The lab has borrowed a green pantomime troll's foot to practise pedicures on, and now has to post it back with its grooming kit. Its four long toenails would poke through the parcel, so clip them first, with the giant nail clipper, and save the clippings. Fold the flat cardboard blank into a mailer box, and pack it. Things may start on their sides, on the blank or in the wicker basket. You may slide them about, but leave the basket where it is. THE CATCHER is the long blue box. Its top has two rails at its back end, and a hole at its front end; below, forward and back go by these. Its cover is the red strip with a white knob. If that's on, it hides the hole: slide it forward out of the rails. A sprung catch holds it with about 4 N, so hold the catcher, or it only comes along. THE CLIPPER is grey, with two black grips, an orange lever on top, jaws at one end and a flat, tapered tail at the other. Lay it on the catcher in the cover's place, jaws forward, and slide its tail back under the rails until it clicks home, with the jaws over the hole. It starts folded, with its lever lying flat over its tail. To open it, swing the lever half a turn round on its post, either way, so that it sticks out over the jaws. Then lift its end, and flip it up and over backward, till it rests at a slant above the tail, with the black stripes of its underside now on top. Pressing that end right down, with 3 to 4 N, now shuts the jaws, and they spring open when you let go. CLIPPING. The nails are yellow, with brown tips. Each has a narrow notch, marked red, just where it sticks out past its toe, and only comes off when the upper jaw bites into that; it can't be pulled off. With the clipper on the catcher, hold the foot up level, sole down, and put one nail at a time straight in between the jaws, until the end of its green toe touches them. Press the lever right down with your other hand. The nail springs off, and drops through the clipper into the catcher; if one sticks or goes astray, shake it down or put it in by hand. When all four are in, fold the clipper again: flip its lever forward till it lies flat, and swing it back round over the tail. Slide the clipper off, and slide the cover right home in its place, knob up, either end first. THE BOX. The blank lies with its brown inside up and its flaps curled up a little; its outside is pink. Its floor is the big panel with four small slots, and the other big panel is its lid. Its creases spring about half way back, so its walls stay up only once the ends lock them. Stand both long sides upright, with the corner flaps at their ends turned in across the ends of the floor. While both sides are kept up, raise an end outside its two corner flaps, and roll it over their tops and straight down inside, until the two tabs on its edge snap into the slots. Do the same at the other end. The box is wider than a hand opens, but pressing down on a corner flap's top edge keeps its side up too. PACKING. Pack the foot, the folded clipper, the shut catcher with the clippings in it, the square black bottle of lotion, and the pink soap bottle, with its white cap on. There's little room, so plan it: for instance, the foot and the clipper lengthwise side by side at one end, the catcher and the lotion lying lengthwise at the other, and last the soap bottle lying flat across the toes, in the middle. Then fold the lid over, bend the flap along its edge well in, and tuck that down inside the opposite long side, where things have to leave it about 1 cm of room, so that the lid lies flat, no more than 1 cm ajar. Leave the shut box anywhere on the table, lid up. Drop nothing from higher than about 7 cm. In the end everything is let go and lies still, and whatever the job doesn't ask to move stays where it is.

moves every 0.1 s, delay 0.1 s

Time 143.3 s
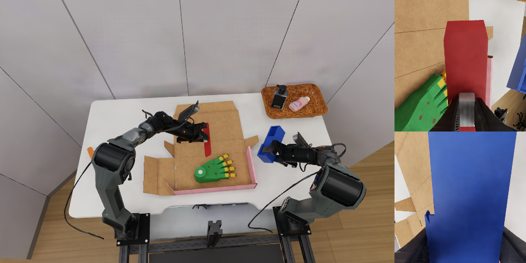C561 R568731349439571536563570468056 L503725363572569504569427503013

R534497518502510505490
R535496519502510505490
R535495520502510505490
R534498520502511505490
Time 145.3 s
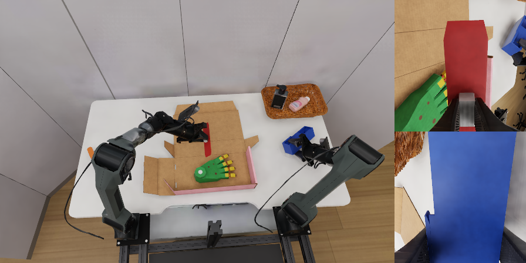C561 R601753366452566558540576448056 L503725363572569504569427503013

R500506503
R500503503
R499502502
R499501502
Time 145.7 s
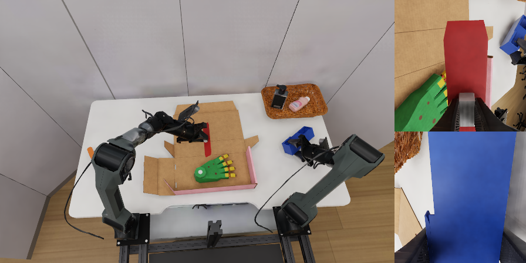C561 R602754367452565559542576450056 L503725363572569504569427503013

R499501501
R498500501
R498500501
R498500501
R498501501
R498500501
R498500501
R498500501
R498501501
R498500501
R498500501
R498500501
R498500501
R498500501
R498500500
R497500500
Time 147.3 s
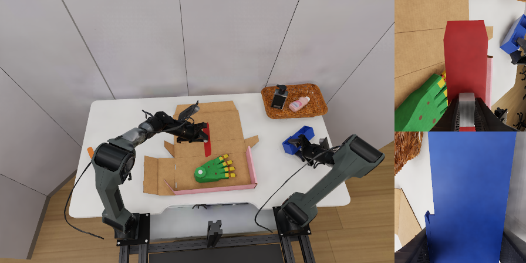C561 R602754367452565559542576450056 L503725363572569504569427503013

R497500499
R497500499
R497500499
R497500499
R498500499
R498500499
R498500500
R498500499499500501514
R498500499499500501507
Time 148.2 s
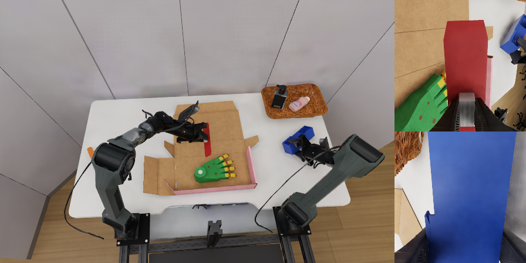C561 R602754367452565560541576450057 L503725363572569504569427503013

R498500500
R498500500
R498499500
R498499500
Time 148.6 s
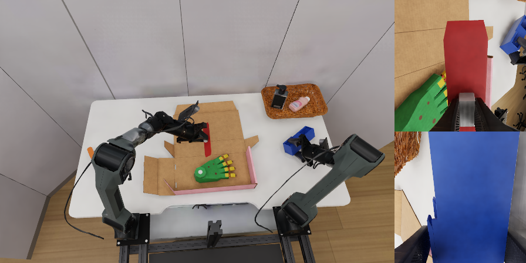C561 R602755367452565559539576449063 L503725363572569504569427503013

hold
R500499497
R502499494
R504499492
R504499490
R504499489
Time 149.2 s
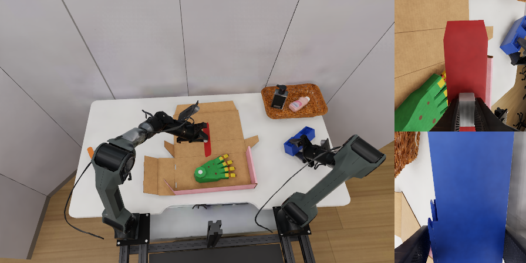C561 R604755366453565560538576448063 L503725363572569504569427503013

R504498489501497499500
R504497488501497499509
R504495487502497499509
R506493486502497499513
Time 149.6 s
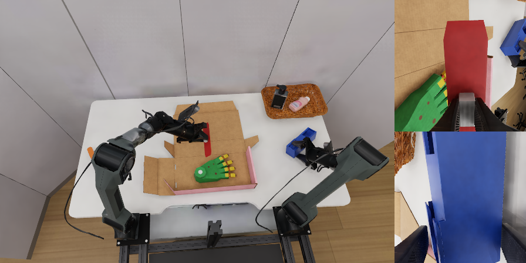C561 R606755363453565560538576447069 L503725363572569504569427503013

R507490485502497499509
R508479483501497498506
R510469483501497498500
R506453489501497498500
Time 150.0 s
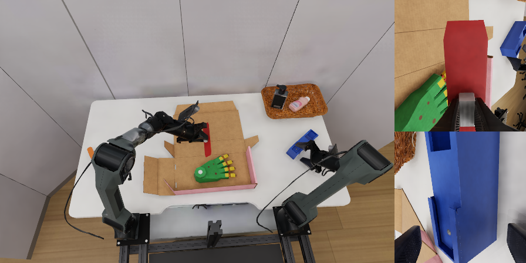C561 R609751358452564560537577448081 L503725363572569504569427503013

R501441496501497498500
R485443503501494498500
R472450507500492498500
R461468509499488497492
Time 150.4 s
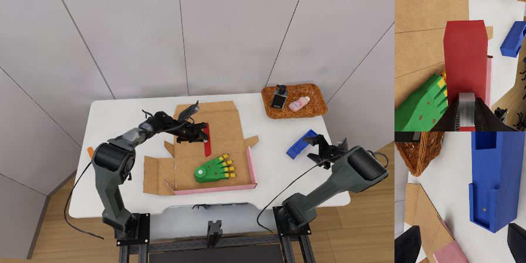C561 R609734358452564560539577450081 L503725363572569504569427503013

R456481509499487497492
R455490508500486496500
R467495504500490497500
R469497503500491496493
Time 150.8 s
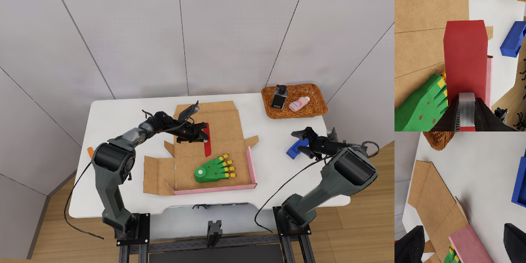C561 R595727361444564553546577455074 L503725363572569504569427503013

R466497505499490496493
R460496507500489495500
R470497505500492496500
R471497505500492495494
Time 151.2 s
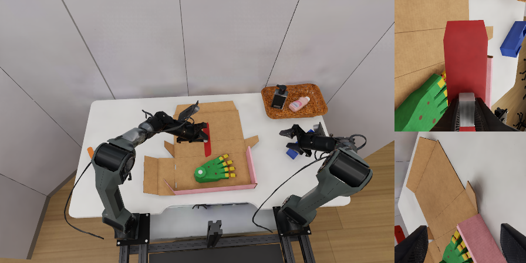C561 R583726362439565545552576460068 L503725363572569504569427503013

R467496507500491495494
R461495508501489495500
R472496506501492496500
R473495508502492495493
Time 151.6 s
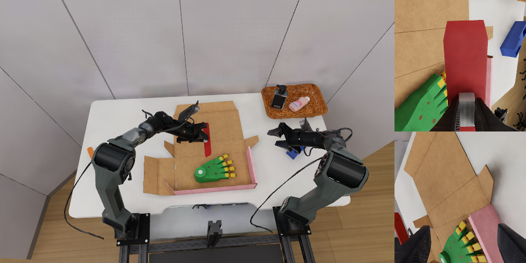C561 R571725363436567537557574465062 L503725363572569504569427503013

R469493510502491495493
R463492512503489494500
R474494509503492495500
R474495509503492495494
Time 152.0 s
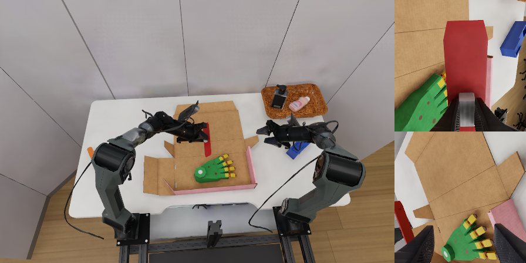C561 R559724365433568530562573471056 L503725363572569504569427503013

R470495510502490495494
R463495512502489495500
R473497509502492495500
R473497509502492496493
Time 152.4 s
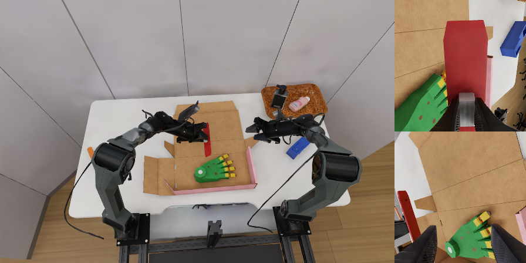C561 R548722367432569523566572478050 L503725363572569504569427503013

R469497511502490495493
R462496512502489495500
R472497510502492496500
R472496510503492496494
